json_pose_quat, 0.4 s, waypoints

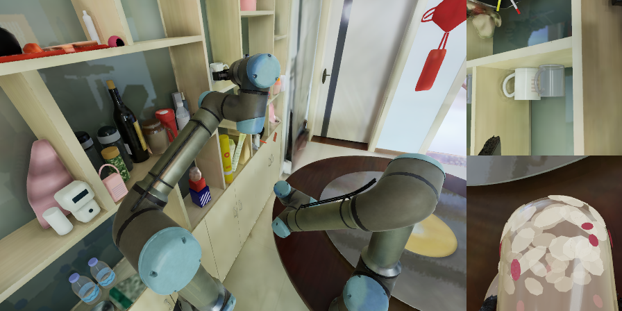R 459 -141 88, 40 -29 -87, -89 9 -44, 80. L 431 159 828, 87 46 -17, -47 89 0, 87. Camera -338 -2 977, 82 19 -55, 17 -98 -9
{"right": {"position": [0.459, -0.141, 0.088], "rotation": [0.060, -0.626, 0.737, -0.250], "gripper": 0.080}, "left": {"position": [0.431, 0.159, 0.828], "rotation": [0.624, -0.182, 0.744, 0.156], "gripper": 0.087}}

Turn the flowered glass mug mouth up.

{"right": {"position": [0.462, -0.142, 0.097], "rotation": [0.142, -0.526, 0.818, -0.187], "gripper": 0.039}, "left": {"gripper": 0.088}}
